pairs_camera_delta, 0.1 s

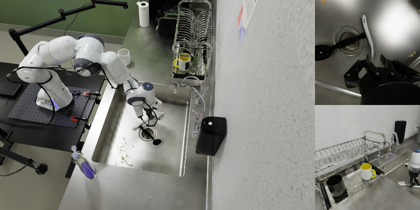R -63 82 1554, -2 56 83, -36 -78 52, 49. Camera 1194, 0 -57 -82

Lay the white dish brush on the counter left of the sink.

position x=+9 y=+12 z=+14 rotation rx=-0.5 ry=+0.4 rz=-0.9 grip=-1
